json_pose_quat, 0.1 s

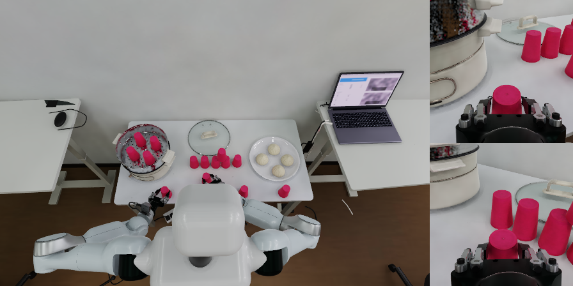R 477 -6 65, 71 47 -53, 55 -83 0, 47. L 401 232 67, 79 -30 -53, -35 -94 0, 47. Camera -93 -48 1414, 51 -1 -86, -3 -100 -1
{"right": {"position": [0.477, -0.006, 0.065], "rotation": [0.140, -0.838, -0.251, -0.463], "gripper": 0.047}, "left": {"position": [0.401, 0.232, 0.067], "rotation": [0.086, 0.862, -0.154, 0.475], "gripper": 0.047}}

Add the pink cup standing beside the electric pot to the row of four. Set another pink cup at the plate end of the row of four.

{"right": {"position": [0.478, -0.006, 0.073], "rotation": [0.140, -0.838, -0.251, -0.464], "gripper": 0.037}, "left": {"position": [0.402, 0.234, 0.073], "gripper": 0.037}}
